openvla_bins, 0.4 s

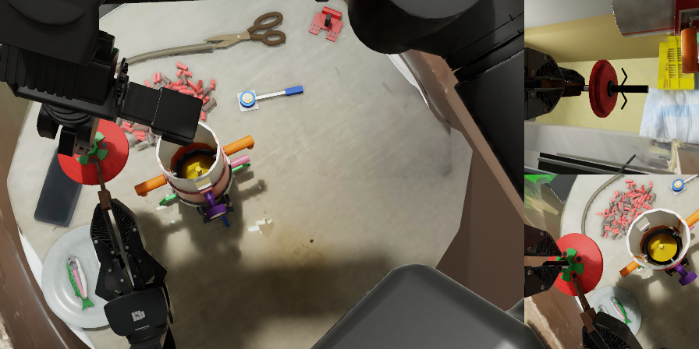R -228 -45 696, -25 16 96, -21 95 -21, 12. L -196 45 706, -29 -96 -6, -95 29 -6, 12. Camera 1005, 0 -22 -98

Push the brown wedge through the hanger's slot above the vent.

128 128 128 128 128 128 0 124 127 129 130 128 129 0
